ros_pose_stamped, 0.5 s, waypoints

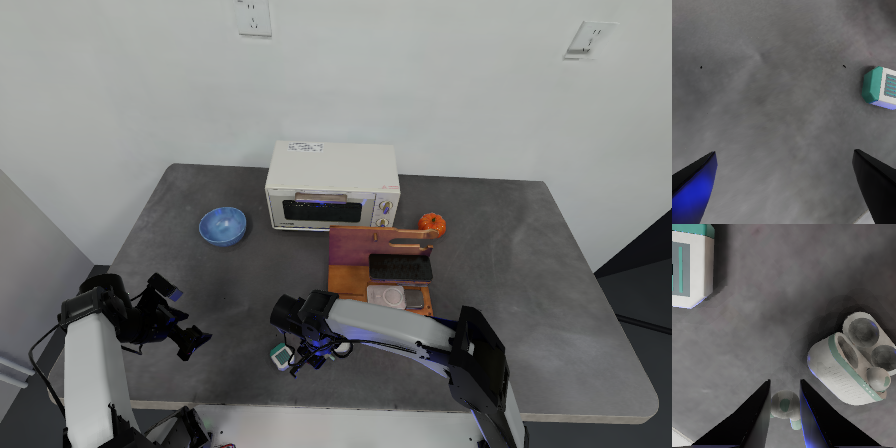R 183 57 50, 9 -4 -100, 75 -65 9, 15. L 199 325 136, 36 -40 -84, -57 -81 14, 77. Camera -70 46 812, 64 -1 -77, 2 -100 3
right_pose: {position: {x: 0.1829, y: 0.0570, z: 0.0496}, orientation: {x: 0.908, y: 0.415, z: 0.033, w: 0.035}}
right_gripper: {position: 0.0154}
left_pose: {position: {x: 0.1989, y: 0.3246, z: 0.1356}, orientation: {x: 0.920, y: -0.274, z: 0.238, w: 0.146}}
left_gripper: {position: 0.0772}

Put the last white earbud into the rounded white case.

right_pose: {position: {x: 0.1958, y: 0.0480, z: 0.0617}, orientation: {x: 0.971, y: 0.223, z: 0.059, w: 0.062}}
right_gripper: {position: 0.0085}
left_pose: {position: {x: 0.1990, y: 0.3249, z: 0.1356}, orientation: {x: 0.921, y: -0.273, z: 0.239, w: 0.146}}
left_gripper: {position: 0.0784}
